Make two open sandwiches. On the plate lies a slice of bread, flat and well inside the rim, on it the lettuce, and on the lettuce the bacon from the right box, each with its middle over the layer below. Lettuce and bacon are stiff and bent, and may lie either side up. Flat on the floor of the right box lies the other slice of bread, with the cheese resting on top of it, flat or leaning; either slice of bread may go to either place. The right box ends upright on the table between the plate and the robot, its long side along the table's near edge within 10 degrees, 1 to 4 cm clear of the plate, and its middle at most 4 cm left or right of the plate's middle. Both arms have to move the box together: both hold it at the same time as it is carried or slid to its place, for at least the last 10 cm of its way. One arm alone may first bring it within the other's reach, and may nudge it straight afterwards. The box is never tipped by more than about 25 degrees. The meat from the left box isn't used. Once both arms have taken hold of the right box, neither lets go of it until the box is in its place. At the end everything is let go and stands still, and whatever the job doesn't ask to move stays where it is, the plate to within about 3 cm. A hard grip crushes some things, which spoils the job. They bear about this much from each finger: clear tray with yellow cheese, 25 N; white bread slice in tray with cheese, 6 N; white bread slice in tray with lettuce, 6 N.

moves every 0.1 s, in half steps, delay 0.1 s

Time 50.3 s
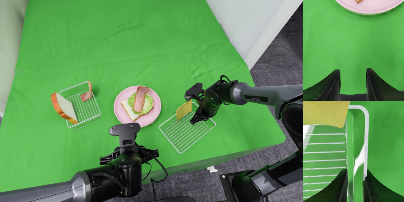C561 R557671318507599512582488555017 L488650280490589544599505514029

R492508414500544498500 L560514490497498495500
R494510410500544498500 L558514488
R494510414499542496500 L556512488
R498508439499530496500 L542506490
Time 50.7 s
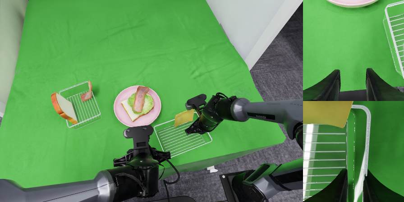C561 R554671304509599511594488533017 L497653278490590542599504514029

R499508449499524496500 L536506491498498498500
R503508452499520494500 L531504492
R503508450499520494500 L531504492
R506508456497518494500 L525502493498498498500
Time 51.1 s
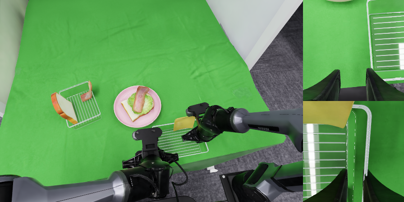C561 R552672297509599510598489519017 L502656278491590542599504513029

R511506467497510494500 L517498494
R513504480497504492500 L517498492
R514504486497502492500 L519498493
R516504488495500491500 L521500493
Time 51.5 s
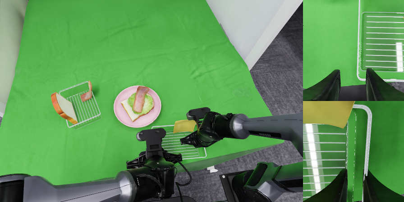C561 R551672294510599510599489513017 L504657277491591541599503513029

R516504490495498493500 L521500493498498500500
R515504492497498494500 L519500493
R515504492497498494500 L519498493
R515504492497498494500 L511496491
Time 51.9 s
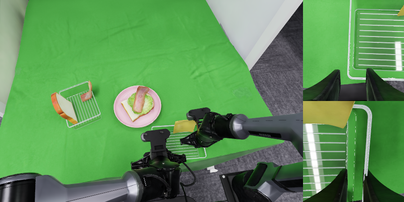C561 R551672294510599510599489513017 L508658277492591540599503514029

R515504492497498494500 L505494493
R513504492497498494500 L503494494
R513504494497498494500 L501494496
R513504494497498494500 L501492496
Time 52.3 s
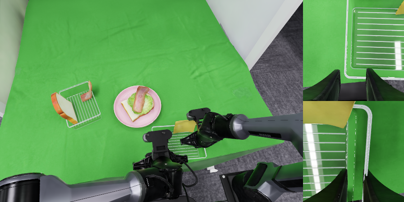C561 R551672293510599510598489513017 L508658277492591540599503513029

R511502495 L501494496
R507502495 L500496498
R505502497 L500496498
R502502498
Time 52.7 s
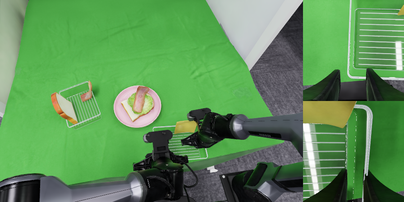C561 R552672293512599510598487514018 L508658276491591540599504514029

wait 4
L497512520500508498500
L491526537500514498500
L491526533500514498500
L492530531500510500500
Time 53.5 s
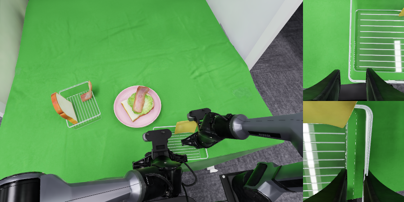C561 R552672293512599509598487514018 L508660279494592540599502511029

L494536527500508502500
L493532519499506504500
L492536517501506504500
L492534517502506502500
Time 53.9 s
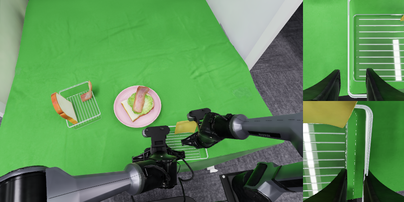C561 R552672293512599509598487514018 L508663282494592540600502510029

L492536517
L494528513
L494526511500502502495
L492524511500502502495
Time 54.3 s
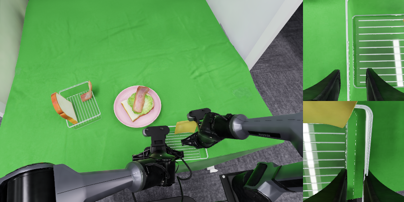C561 R552672293512599509598487514018 L508666283495591540600502508027

L492526511
L492528513
L492528511
L493522509500502502488
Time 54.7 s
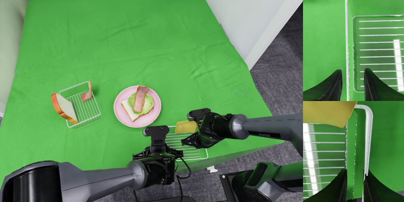C561 R552672293512599509598487514018 L507668284494591540600502508025

L493518507500502502488
L493514505500502502494
L491512505
L491512505
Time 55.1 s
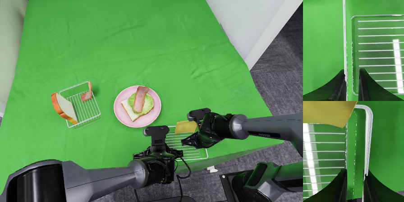C561 R552672293512599509598487514018 L507669285495591540600502508013

L491512505
L494510503500502502492
L496506501500500502492
hold
hold
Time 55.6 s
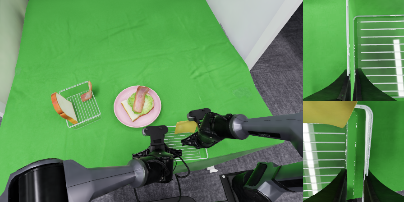C561 R552672293512599509598487514018 L507670285495591540600502508005

hold
hold
L500502500500502502506
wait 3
R490496499 L488496498
R480490497 L478492495500500502500
R460488496500496502500 L461492491500498500500
R442486496501494504500 L443490488500494502500
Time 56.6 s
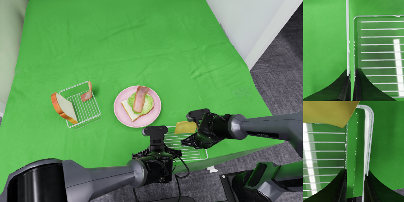C561 R551672292514599508598485514019 L506670284495592540600502508004

R423488499501492504500 L425490488502492502500
R411488502503494506500 L413492488502490502500
R403488503503494506500 L405492487502490502500
R403488501503494506500 L405492487504490503500
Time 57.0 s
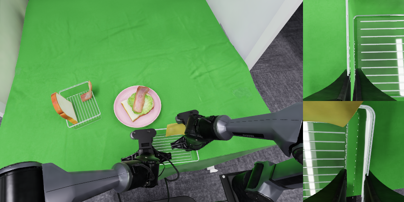C561 R540672290515599508597484519019 L495670281494592539599501511005

R429488502503496506500 L430492492504492503500
R437490501503498506500 L438492493504494503500
R441490502503498506500 L442492494502494502500
R439490502503498506500 L440494494502494502500
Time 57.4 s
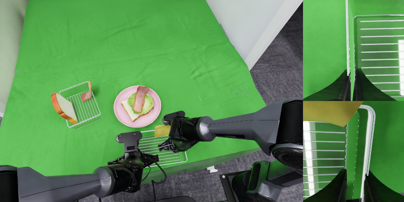C561 R530672290515599509596484522019 L485670279493592539599501514005

R445492502503498506500 L446494495502494502500
R451492503503498506500 L452496495504494503500
R457492502501498508500 L458496496504494503500
R463492503501500508500 L462498497502494502500
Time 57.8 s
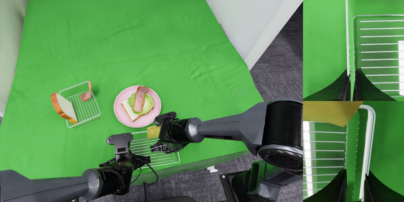C561 R524672290515598509596483524019 L480670278493592539599501515004

R467492502501500508500 L468498498
R467496502501500508507 L468500498501494504500
R465498501503500508500 L466502497501494504500
R464500501503498508500 L464504495501494504500
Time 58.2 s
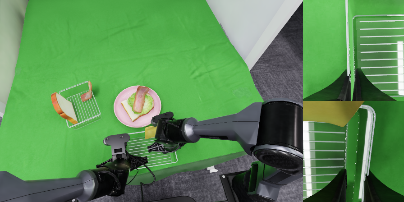C561 R523672289516598509596483524019 L478670278494592539599500515004

R462500501503498508500 L462506495501494504500
R465500503503498510500 L466506495501494504500
R465500503502498512500 L470504498499494504500
R467500504502498512500 L472504498499494506500
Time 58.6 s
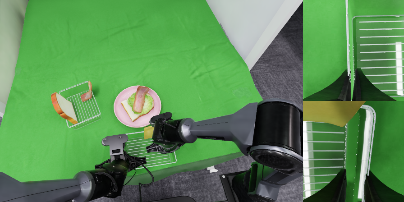C561 R522672289517598509595481524020 L478670278495591540599499515004

R467500504502498512500 L472504498499492506500
R467500504502498512500 L470504496499492506500
R467500504502498512500 L470504496499492508500
R467500504502498512500 L474504498499494506500
R469500502502498512500 L476502499499494506500
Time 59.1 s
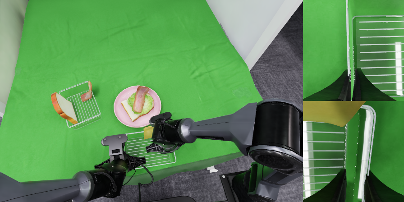C561 R522672289517598509595481524020 L477670278495591540599499515004

R469500502502498512500 L476502497499494506500
R471500502500498512500 L480502497499496506500
R475500503501498510500 L484502498501496506500
R481500503501500508500 L488502498
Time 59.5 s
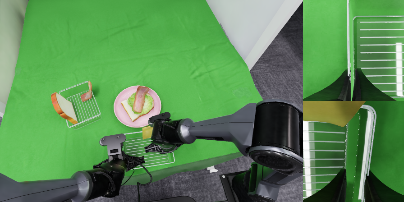C561 R520672289515598510595483525020 L476670278494591540599499517004

R486500502501500506500 L490502499
R492500501 L496502497
R494500501
R496500501
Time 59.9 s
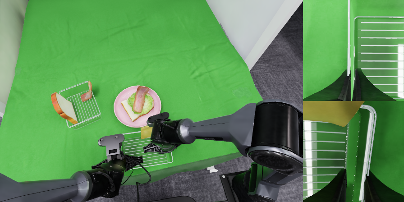C561 R519672289513599510595485525019 L474670278492591540598501519004

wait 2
R498500502500502502517 L500502500500500500518
R498500502500502502517 L500502500500500500518
R498496502500504502510 L508498501499502496510
R500490502 L523494505499502490500
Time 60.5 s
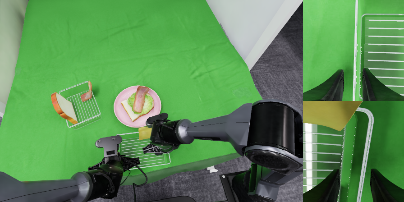C561 R518674289513599510595485527035 L470672277486591539598506519021

R500490502 L526494504501502490500
R500492502 L526494504501500490500
R496464499 L525468491499500490500
R492438497 L527444482501500490500
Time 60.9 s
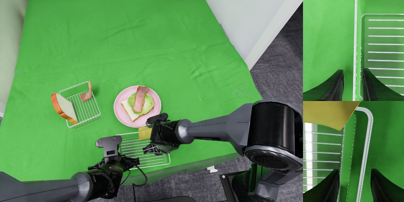C561 R519673289513599510595485526035 L471671277487591539598506518021

R489418494 L522424471501502494500
R485414494 L515418468
R487440494 L509442479
R490468497 L508468489
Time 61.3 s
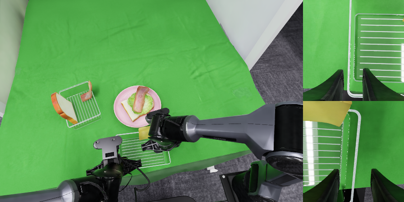C561 R518661288513599510596485524035 L473660272489591539598504519021

R492488499 L507486495
R492492501 L510490497
R490492501 L510490499
R490492501 L510490499
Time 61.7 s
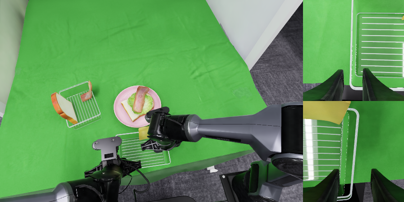C561 R518660288514599509596484524035 L473660272489591539598504518021

R492494501 L508492501
R496496501 L506494501
hold
hold
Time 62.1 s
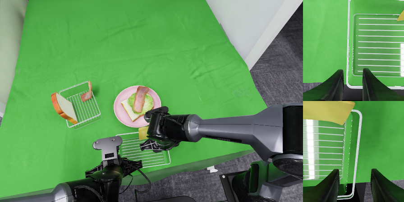C561 R517659288513599510596485525035 L474659272490591540598503518021

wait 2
R497498506499490504500 L477492519500496498505
R494498511499482510500 L455486536499494496505
R492498515500474514500 L436482552499492496500
R494502511501480510500 L449492535
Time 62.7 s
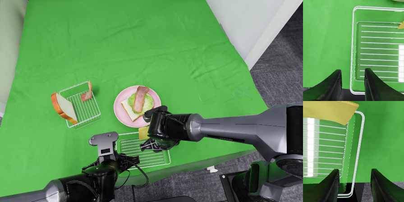C561 R516658289508599510594489533035 L469656277490591540598501521026

R496504512499480510500 L451492536499496496505
R498504512499478510500 L446490539499494496505
R498502516498474514500 L437486550499494494500
R496502512499480510500 L453492536
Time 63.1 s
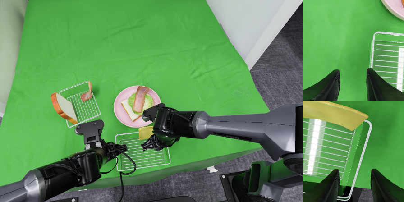C561 R515657291501599510589494544035 L460653284490592538597500526030

R496502512499480510500 L455492536499498496505
R496504512498478512500 L450488541499496494505
R496502516500474514500 L440482552499494494500
R496504512501480510500 L460484543501496494500
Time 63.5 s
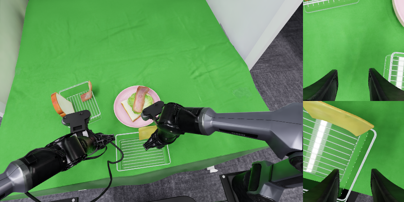C561 R514657293494599509583500555035 L450651290490593536596500529035

R496502512501480510500 L461482545503496492505
R496502514498478512500 L455480550503494492505
R496502516498474514500 L443476561503494492500
R496504512499480510500 L461482547503496492500
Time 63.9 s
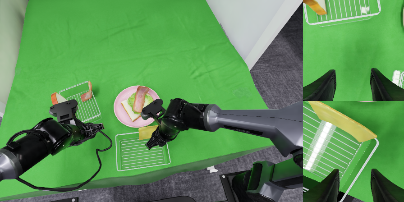C561 R513656295488599507576505565035 L443648296491593535595497532039

R496502512500480512500 L459486547503496494505
R496502512500478512500 L450488552501494494505
R494500515500474514500 L439484560501492494500
R494502511499480510500 L455488544501494496500
